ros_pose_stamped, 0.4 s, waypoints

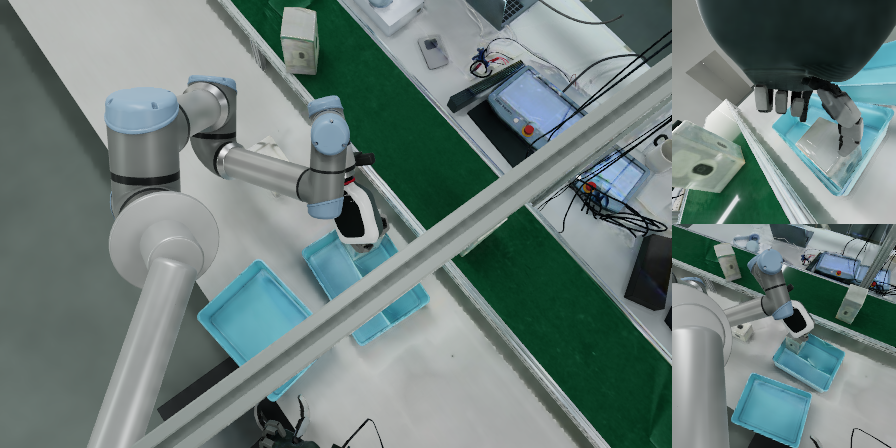R -25 -11 135, 31 95 3, -95 30 7, 96, tips 39 54 200, 47 167 207, 32 113 125, 3 132 142, -23 143 118. L 398 267 214, 19 3 -98, -2 -100 -4, 88, tips -28 64 201, -35 167 209, -19 114 125, -3 124 104, 16 127 84. Camera 152 3 1516, 14 23 -96, 86 -51 0
right_pose: {position: {x: -0.0254, y: -0.0109, z: 0.1354}, orientation: {x: -0.389, y: 0.576, z: 0.443, w: 0.566}}
right_gripper: {position: 0.0960}
right_thumb: {thumb_x: 0.0394, thumb_y: 0.0539, thumb_z: 0.2000}
right_index: {index_x: 0.0466, index_y: 0.1666, index_z: 0.2074}
right_middle: {middle_x: 0.0323, middle_y: 0.1132, middle_z: 0.1246}
right_ring: {ring_x: 0.0026, ring_y: 0.1315, ring_z: 0.1425}
right_little: {little_x: -0.0226, little_y: 0.1429, little_z: 0.1184}
left_pose: {position: {x: 0.3976, y: 0.2666, z: 0.2138}, orientation: {x: -0.995, y: 0.010, z: -0.095, w: 0.017}}
left_gripper: {position: 0.0882}
left_thumb: {thumb_x: -0.0282, thumb_y: 0.0644, thumb_z: 0.2011}
left_index: {index_x: -0.0352, index_y: 0.1673, index_z: 0.2089}
left_middle: {middle_x: -0.0187, middle_y: 0.1144, middle_z: 0.1245}
left_ring: {ring_x: -0.0027, ring_y: 0.1239, ring_z: 0.1044}
left_little: {little_x: 0.0163, little_y: 0.1272, little_z: 0.0838}

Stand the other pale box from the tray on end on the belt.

left_pose: {position: {x: 0.4044, y: 0.2671, z: 0.1817}, orientation: {x: -0.996, y: 0.012, z: -0.089, w: 0.018}}
left_gripper: {position: 0.0961}
left_thumb: {thumb_x: -0.0281, thumb_y: 0.0647, thumb_z: 0.2011}
left_index: {index_x: -0.0350, index_y: 0.1670, index_z: 0.2089}
